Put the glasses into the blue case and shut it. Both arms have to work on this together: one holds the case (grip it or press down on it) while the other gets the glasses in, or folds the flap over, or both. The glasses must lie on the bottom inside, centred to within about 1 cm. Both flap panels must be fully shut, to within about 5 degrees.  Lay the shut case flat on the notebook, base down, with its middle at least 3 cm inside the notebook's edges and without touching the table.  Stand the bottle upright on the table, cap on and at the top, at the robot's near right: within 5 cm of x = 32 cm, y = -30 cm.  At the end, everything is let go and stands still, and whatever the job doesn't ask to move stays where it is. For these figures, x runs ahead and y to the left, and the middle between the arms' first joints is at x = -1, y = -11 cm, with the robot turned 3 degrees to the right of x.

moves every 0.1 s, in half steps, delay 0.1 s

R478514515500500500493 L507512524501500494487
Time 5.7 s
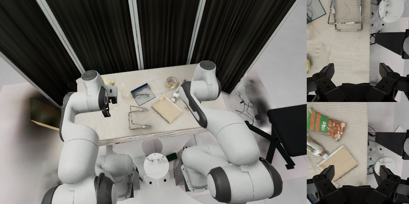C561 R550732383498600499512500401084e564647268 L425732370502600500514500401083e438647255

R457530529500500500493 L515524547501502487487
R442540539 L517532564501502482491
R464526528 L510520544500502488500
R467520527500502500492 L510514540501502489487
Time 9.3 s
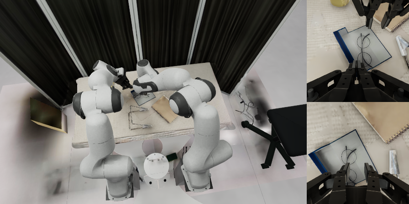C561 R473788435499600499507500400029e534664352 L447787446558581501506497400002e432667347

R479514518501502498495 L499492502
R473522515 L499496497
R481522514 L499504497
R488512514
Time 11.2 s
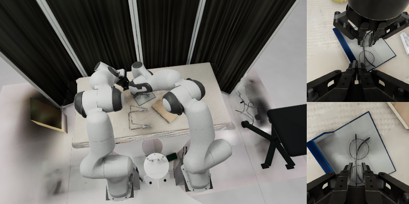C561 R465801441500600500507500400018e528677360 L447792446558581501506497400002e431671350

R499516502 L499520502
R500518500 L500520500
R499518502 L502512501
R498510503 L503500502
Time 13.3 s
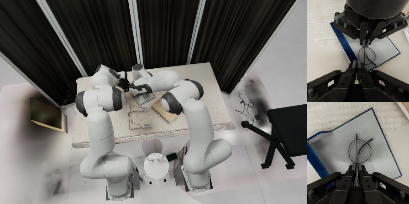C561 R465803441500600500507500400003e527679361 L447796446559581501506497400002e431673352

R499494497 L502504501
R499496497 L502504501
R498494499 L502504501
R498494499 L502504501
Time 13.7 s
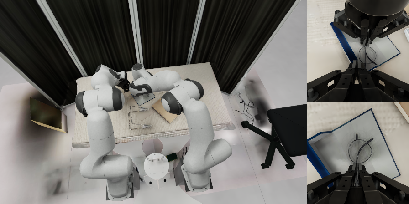C561 R465803441501600500507500400003e527678361 L447796446559581501506497400002e431673352

R498494499 L502504501
L502504501
L502504501
L502504501
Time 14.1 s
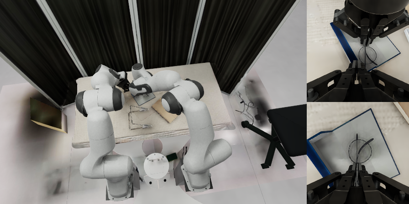C561 R465802441500600500507500400003e528678361 L447796446559581501506497400002e431673352

L502504501
L502504501
L502504501
L502504501
R503500504505486503497 L502504501
R503498506510472503497 L502504501
R506498506511468504497 L502504501
R504498505511470504497 L502504501
R503498506513470505497 L502504501
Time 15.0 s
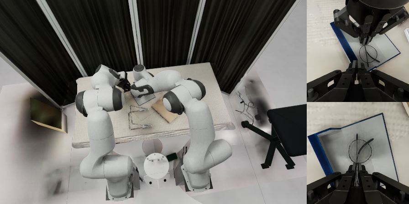C561 R465802442496600507529507405003e530676361 L447796446559581501506497400002e431673352

R506498506514470503497 L502504501
R502498508515470506497 L502504501
R499498511517472507497 L502504501
R497502514520480509497 L502504501
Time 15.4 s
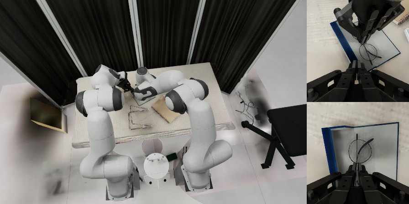C561 R466801444490598516549519415003e532674360 L447796446559581501506497400002e431673352

R495504513519488511497 L502504501
R493502512516492509497 L502504501
R495502513514496508497 L502504501
R491502516514500508497 L502504501
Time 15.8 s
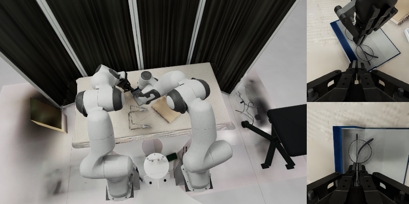C561 R464801447482595527552532421003e533674361 L447796446559581501506497400002e431673352

R490506513514500508497 L502504501
R492506510512500507497 L502504501
R496502507507500504497 L502504501
L502504501
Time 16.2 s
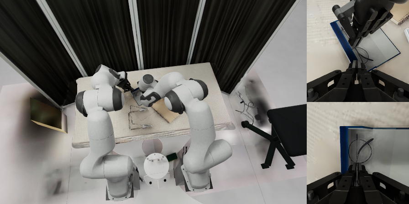C561 R463802448477591534551541424003e531675361 L447796446559581501506497400002e431673352

L502504501
L502504501
L502504501
L502504501
L502504501
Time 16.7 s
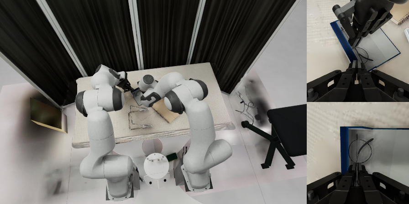C561 R463802448477591534551541424003e531675361 L447796446559581501506497400002e431673352

L502504501
L502504501
L502504501
L502504501
L502504501
L502504501
R502502497500500500514 L502504501
R503502495500500500507 L502504501
R504498493 L502506501
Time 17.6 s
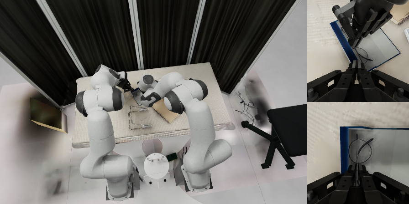C561 R463802448477591534551540424013e531675360 L447796446559581502506497400002e431673352

R503492495 L503506499
R513472480 L503506499
R524454465 L503506499
R534454448500502500522 L502506501
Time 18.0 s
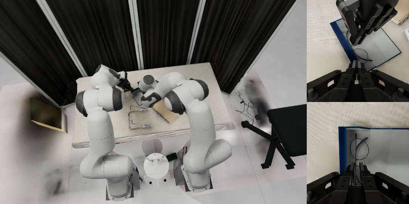C561 R466796444478591534551541424012e532670356 L447796446559581502506497400002e431673352

R538468441498504499522 L501506503
R530486446500504500518 L500506504
R528494454500502500534 L500506504
R526502457500500500525 L497506505
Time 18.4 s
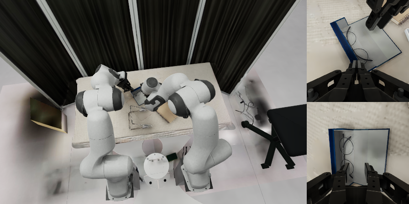C561 R472793434479592534549540423032e534662350 L447796446559581501506497400002e431673352

R526506462499500502524 L497506505
R514502478501500503517 L498506503
R507510492502500501513 L498506503
R501520498500500500505 L498506503
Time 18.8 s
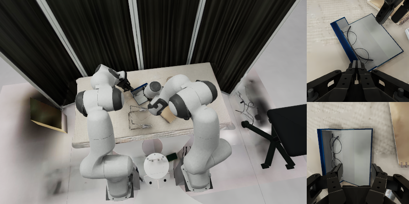C561 R475795429478591534549540423058e534661348 L447796447559581501506497400002e431674353

R499524497 L498506503
R499518502 L498506503
R501512503 L498506503
R498514499 L498506503
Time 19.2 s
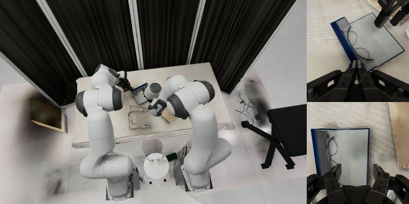C561 R475798429478592534549540423060e532663350 L447796447559581502506498400002e431674353

R498516499 L499506502
R500510500 L499506502
L498506503
L497506505
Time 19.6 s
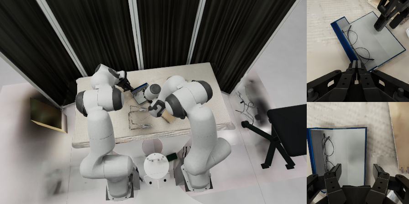C561 R475801429478592534549540423060e531664350 L446796447559581502506498400002e431674353

L498506503
L499506502
L500506500
L500506500
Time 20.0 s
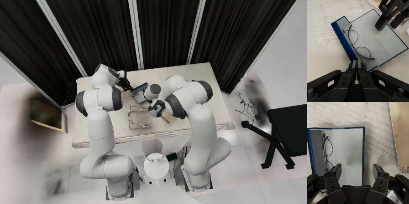C561 R475800429478592534549540423060e531665351 L446796448559581502506498400002e430674353

L500506500
L500506500
L500506500
L500506500
L500506500
L500506500
L500506500
L500506500
L500506500
R493504512 L500506500
R487510523 L500506500
R486504524 L500506500
R489494519 L500506500
R493480512 L500506500
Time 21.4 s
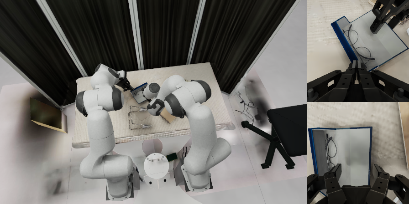C561 R473800433478591534549541423060e531666352 L446796448559581502506498400002e430674353

R493476508 L500506500
R492480510 L500506500
R490482513 L500506500
R489492519 L500506500
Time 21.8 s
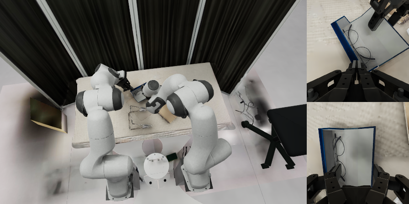C561 R472796435478591534549541423060e533665352 L446796448559581502506498400002e430674353

R487498523 L500506500
R487504520 L502506497
R489508515 L504506493
R493506512 L505506491
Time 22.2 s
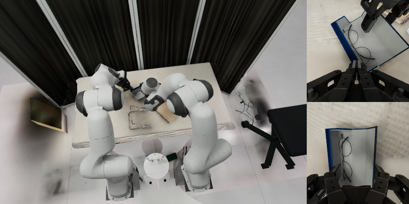C561 R469796439478591534549541423060e533666353 L446796448559581502506498400002e430674353

R492506514 L506508490
R491506516 L505508491
R489506515 L503506490
R489498515 L501506494
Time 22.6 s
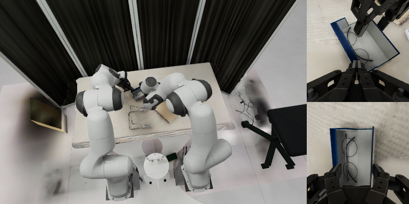C561 R468797441478591534549541423060e532667355 L447796446559581501506497400002e431674353

R488488518 L500506496
R488484521 L500506496
R487486523 L499506497
R488492521 L499506497
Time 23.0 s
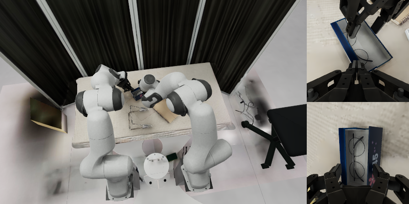C561 R466794445478591534549541423060e533668356 L447796446559581502506497400002e431673352

R486492522 L499506497
R485496523 L499484497
R485498523 L499462497
R488502521 L494436485
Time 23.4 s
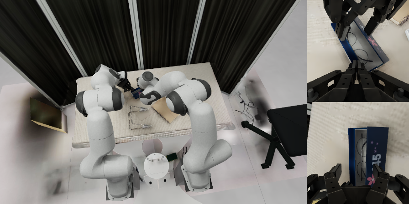C561 R462792450478591534549541423060e532670357 L447792446559581502506498400002e431670350

R490504517 L490424474
R491504516 L485428469
R494504510 L492458482
R494504510 L491460479
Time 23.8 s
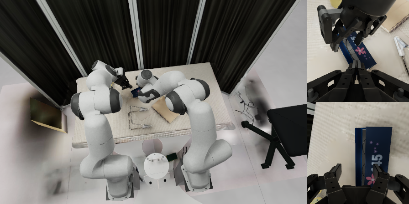C561 R461792452478591534549541423060e532672359 L445780443559581502506498400002e431663343

R493504512 L486450472
R490504517 L482426462499500502499
R493504512 L487450474
R493504512 L486470467499500506514
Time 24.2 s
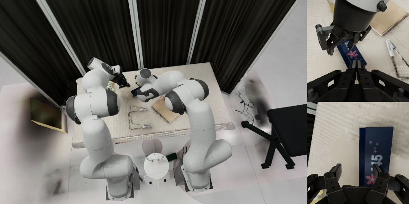C561 R459793454478591534549541423060e531674360 L442769438558582502506498400004e431656335

R493502512 L480474457497498510508
R490504517 L472450443499498511500
R493504512 L483460461499500506500
R496496507 L482482458498498508512
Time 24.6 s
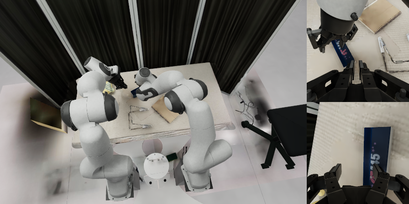C561 R458793457478591534549541423060e531675361 L438762430553585502507498400010e431651327

R498486503 L475490450497498514512
R498480503 L465474432499498518508
R499488502 L478476453500498509500
R506502494491500495516 L480488457500498509513
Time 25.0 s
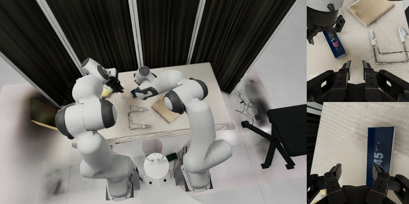C561 R458791457479592533549539422062e531675361 L433759420545589502508498400023e431646316

R511510485482500488516 L475496450497498514513
R511506485478500486513 L465482430498496520509
R503500495488500493505 L479480452499498511500
R505506496488500493509 L480488457499498511512
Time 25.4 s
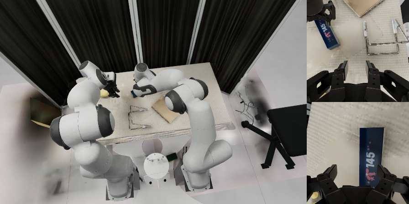C561 R459791454486596523551527419076e531675361 L428756410537593502510499400035e431643307

R510512490481500489509 L473494450498498512512
R506506490479500488506 L467484436498496515509
R501500498488498493500 L477484451500496509500
R504506497490498494500 L484492466500498509513
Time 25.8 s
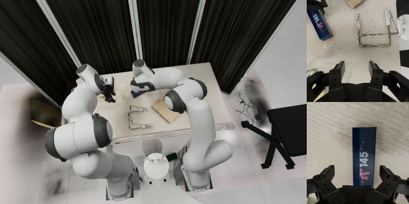C561 R461793452493599512553514416085e531677362 L422754401529596502512499401047e431641297

R505508496490500494500 L487498470500498509513
R502502497490500494500 L485492464500498509511
R501500498491500495500 L486488467499498506500
R501504498493500496500 L488494477497498505500
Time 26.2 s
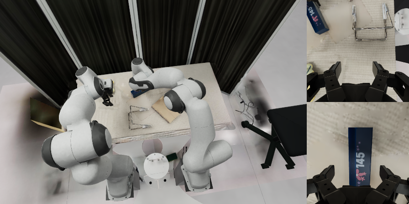C561 R462794450497600505554505416085e530679363 L419753396523597502513499401059e431640290

R502504501495500497500 L492498482
R502502501495500497500 L495496481500500504500
R502500501 L494494478
R502502501495500497500 L493494480500498504500
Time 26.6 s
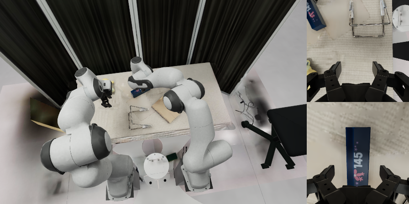C561 R462794450499600502554502416085e529681364 L418753393520598502513499401059e431640287

R503504499495500497500 L492496482
L495498488
L499498493
L500498496
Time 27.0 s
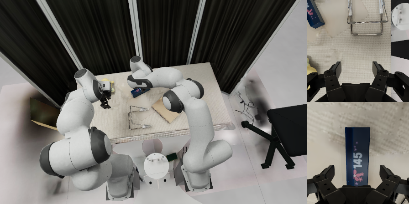C561 R462795450500600500554500416085e529682364 L417753392519598502513499401059e432640285

L500498496
L500498496
L500498496
L500500496
hold
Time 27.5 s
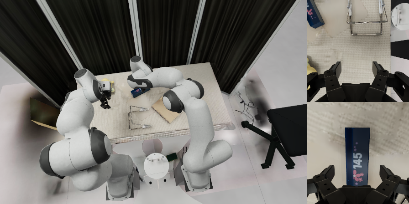C561 R462795450500600500554500416085e529682365 L417752391519598501513499401059e432640285

hold
hold
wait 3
R500508500 L485494473500500509513
R500518500 L471488449498498515513
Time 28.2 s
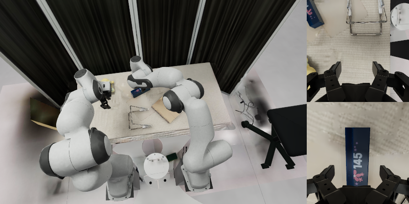C561 R462796450500600499554499416085e529683365 L415752388515599501514499401068e433641280

R500524500 L465482432499496518509
R501514503 L482490458500498509500
R501510503 L482492462499500511513
R501514503 L475490454497498514513
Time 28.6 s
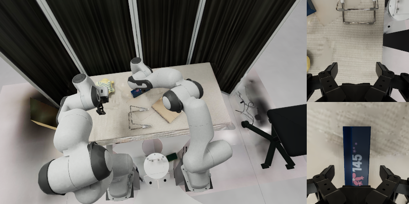C561 R462798450500600499554499416085e529684366 L411750380508600501515500401076e435642270

R502524501 L465482435497496517509
R501516503 L480488457500498509500
R501516503 L497500489
R501522503 L503506506
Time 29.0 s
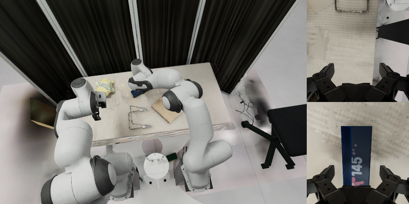C561 R462802450500600499554499416085e528686367 L406747371500600500517500401085e438644262

R501522503500500500460 L502502505
R500510504502500501460
R501494503503500499460
R501494498501500498460
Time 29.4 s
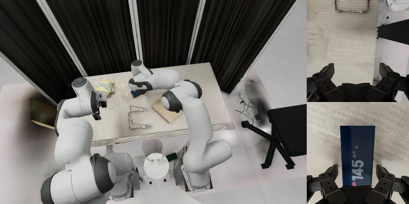C561 R462805450500600500554500416059e528688367 L406748371500600500517500401085e438644263

R501500498501500498460
R502500501501502498460
R502502501500500500460
R502502501500500500460
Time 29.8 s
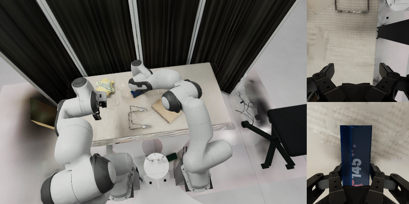C561 R462805450500600500554500416048e528687367 L406748371500600500517500401085e438644263

R500502500500500500460
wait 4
R500482500
R500468500
R500458500
R498472495
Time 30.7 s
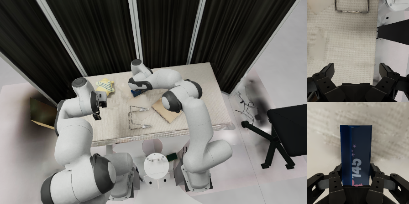C561 R463800451501600500553500415048e528686366 L406748371500600500517500401085e438644263

R498482495
R497484496
R497474498
R497474496
